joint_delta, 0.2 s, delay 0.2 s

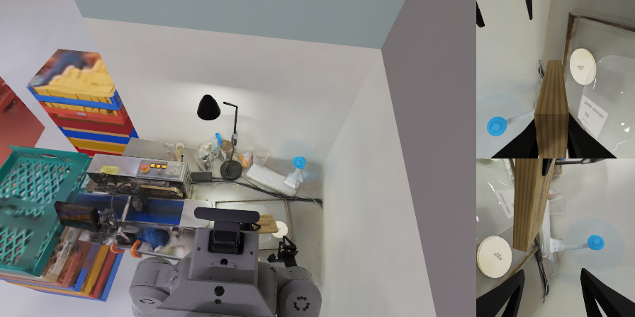R joints 49 -3 -10 120 71 23 -4, 307 -255 185, 95 24 -18, 23 -21 95, 58. L joints -10 17 -34 -110 -81 -33 32, 370 -125 173, 28 -83 -49, -15 46 -87, 25. Camera -139 -41 1556, 57 3 -82, 6 -100 1

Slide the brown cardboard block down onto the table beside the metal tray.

R461480522405548548347502 L491500486549454507292475
